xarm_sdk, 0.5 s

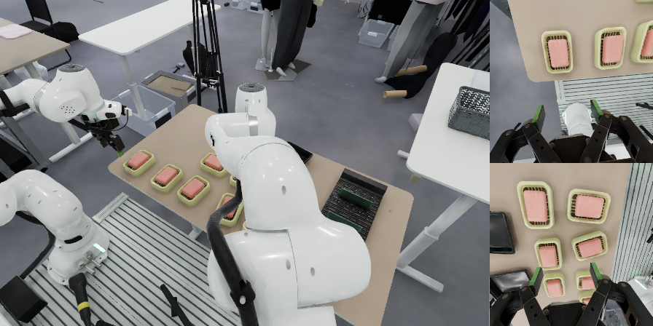R 463 -39 176, 0 0 -100, -100 1 0, 82. L 271 460 172, 0 0 -100, 1 -100 0, 82. Camera -68 -365 900, 57 37 -74, 54 -84 0
right.set_servo_cartesian([462.6, -39.5, 175.5, 179.9, 0.1, -90.6])
right.set_gripper_position(850)
left.set_servo_cartesian([271.0, 460.3, 172.4, 180.0, 0.0, 0.4])
left.set_gripper_position(850)

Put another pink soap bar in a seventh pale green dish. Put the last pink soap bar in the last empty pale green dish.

right.set_servo_cartesian([463.9, -39.7, 174.2, 179.9, -0.3, -90.5])
right.set_gripper_position(847)
left.set_servo_cartesian([270.2, 460.9, 172.9, 180.1, 0.2, 0.6])
left.set_gripper_position(847)
